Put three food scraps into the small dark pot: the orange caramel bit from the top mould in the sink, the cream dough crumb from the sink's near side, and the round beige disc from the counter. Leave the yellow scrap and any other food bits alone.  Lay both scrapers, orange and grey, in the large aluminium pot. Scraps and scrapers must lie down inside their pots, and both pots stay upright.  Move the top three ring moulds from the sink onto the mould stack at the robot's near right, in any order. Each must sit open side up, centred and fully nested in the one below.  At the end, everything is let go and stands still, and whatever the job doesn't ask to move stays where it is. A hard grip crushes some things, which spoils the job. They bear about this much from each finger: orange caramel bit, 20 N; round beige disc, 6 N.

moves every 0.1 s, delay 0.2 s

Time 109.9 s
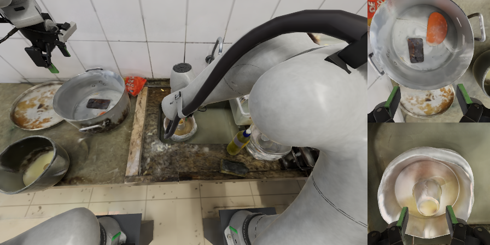C559 R504678363500600500600500504064e552537288 L392602371499600500495500400090e424520256

R501508500499500499500
R501515499
R500514500
R499510501
R500507500
R500509499
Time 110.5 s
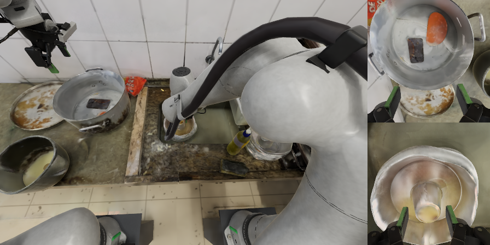C559 R505683362501600499600500504064e551540290 L392602371499600500495500400090e424520256

R500510500
R500506501
R499506501
R499507501
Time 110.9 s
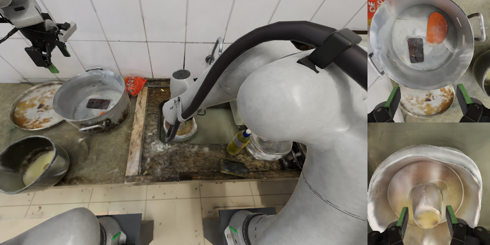C559 R505686362501600499600499504064e550541291 L392602371499600500495500400090e424520256

R500507500
R500503501500500500460
R500501501500500500460
R500500500500500500460
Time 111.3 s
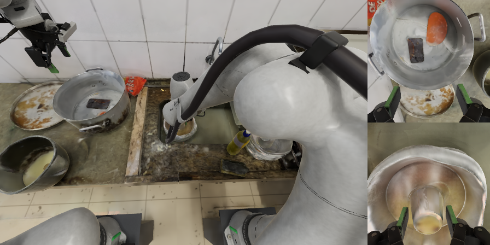C559 R505688362501600499600499504062e550542292 L392602371499600500495500400090e424520256

R500501499500500500470
R500501499500500500470
R500501499500500500470
R500488499
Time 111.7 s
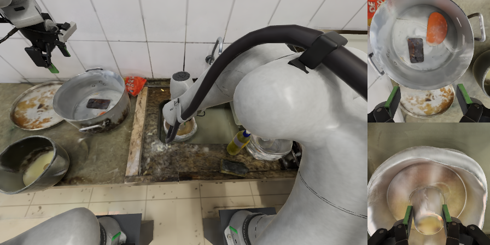C559 R505688362501600499600499504050e550542292 L392602371499600500495500400090e424520256

R500476499
R500455499
R500446498
R504442497
R508443496
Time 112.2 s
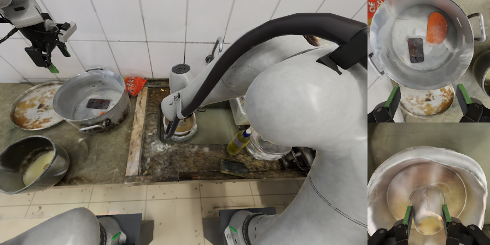C559 R505676362501600500600499504050e552536286 L392602371499600500495500400090e424520256

R519448492
R529452489
R536456486
R535456486
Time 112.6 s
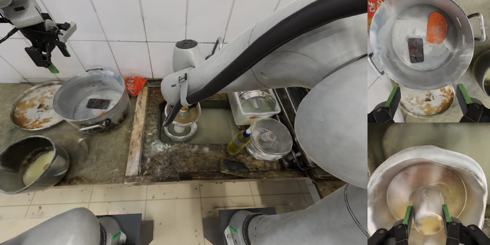C559 R510654361501600500600499504050e558526272 L392602371499600500495500400090e424520256

R534456486
R535456487
R532461488
R528464488
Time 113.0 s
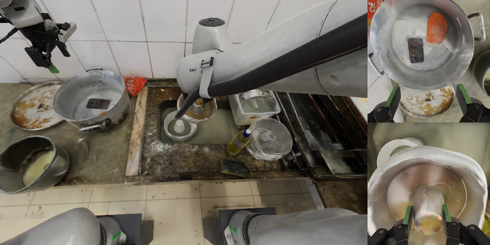C559 R525635355501600500600499504050e565518256 L392602371499600500495500400090e424520256

R524471490
R524474491
R526479491
R527481490
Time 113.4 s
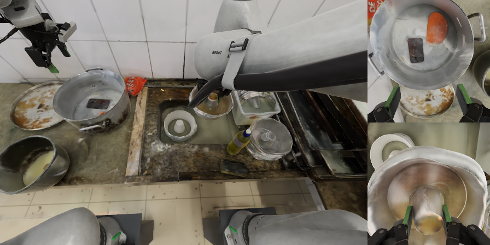C559 R537621351501600499600499504050e569516243 L392602371499600500495500400090e424520256

R528484489
R529486488
R531490488
R533492489
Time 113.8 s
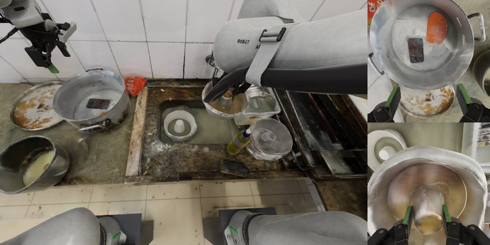C559 R549614347501600499600499504050e571516234 L392602371499600500495500400090e424520256

R533496489
R532498488
R532499488
R532498488
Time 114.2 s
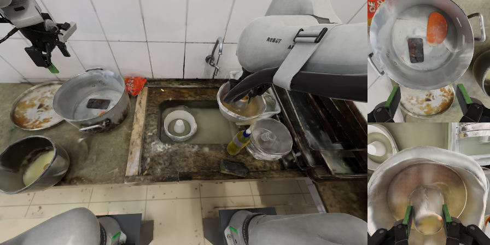C559 R563612342501600499600499504050e574516227 L392602371499600500495500400090e424520256

R533498489
R533499488
R533499488
R532499488
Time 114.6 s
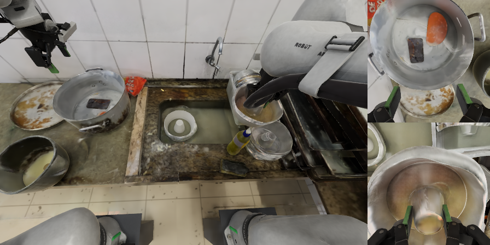C559 R577612337500600499600500504050e575517221 L392602371499600500495500400090e424520256

R532498489
R532499489
R532502489
R532506489501500500490
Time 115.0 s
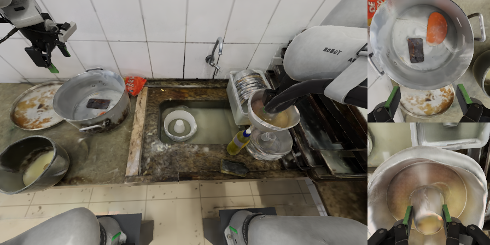C559 R590612333500600499600500504050e576518217 L392602371499600500495500400090e424520256

R529513490
R526519491
R518526494
R513530498
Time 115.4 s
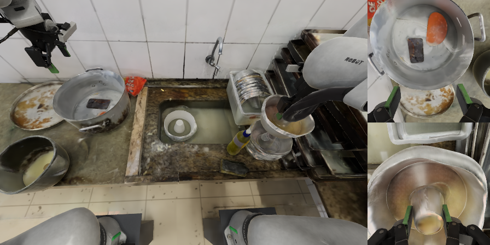C559 R603616328500600499600500503050e576518216 L392602371499600500495500400090e424520256

R506534500
R503534500
R501532501
R501528501
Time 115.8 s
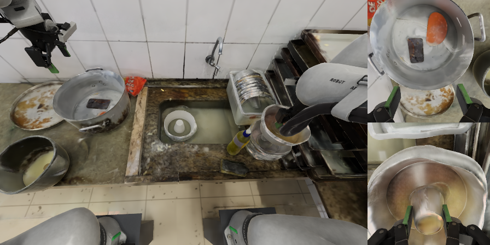C559 R607629326500600499600500503050e577517220 L392602371499600500495500400090e424520256

R501518502
R501515501
R500513501
R500514501
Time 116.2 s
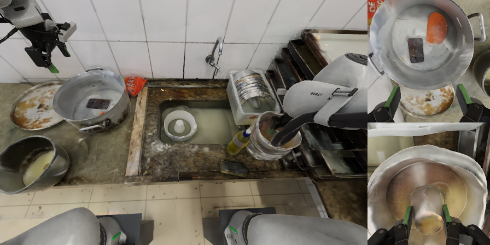C559 R608640326501600499600499503050e578516227 L392602371499600500495500400090e424520256

R500510502
R500507502
R500507501
R499505501
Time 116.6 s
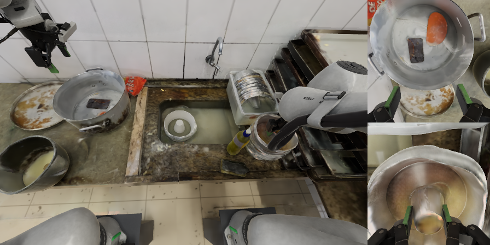C559 R608645326501600499600499503050e578516231 L392602371499600500495500400090e424520256

R499504501
R499505501
R500507501
R500506502
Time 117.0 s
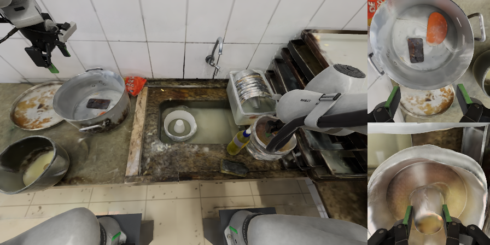C559 R608647326501600500600499503050e579516232 L392602371499600500495500400090e424520256

R500501502
hold
hold
hold
